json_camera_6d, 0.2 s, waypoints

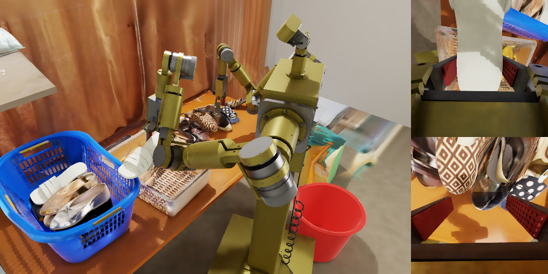R 87 -157 1706, 0 82 57, 35 -53 77, 83. L -189 32 1142, -19 78 59, -84 -44 32, 62. Camera 966, 0 -83 -56
{"right": {"position": [0.087, -0.157, 1.706], "rotation": [-0.937, -0.200, 0.287, 0.350, -0.534, 0.770], "gripper": 0.083}, "left": {"position": [-0.189, 0.032, 1.142], "rotation": [-0.511, 0.435, -0.741, -0.838, -0.443, 0.318], "gripper": 0.062}}

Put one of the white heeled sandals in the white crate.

{"right": {"position": [0.085, -0.159, 1.705], "rotation": [-0.937, -0.200, 0.287, 0.350, -0.534, 0.770], "gripper": 0.083}, "left": {"position": [-0.139, 0.018, 1.185], "rotation": [-0.501, 0.429, -0.752, -0.855, -0.379, 0.353], "gripper": 0.022}}
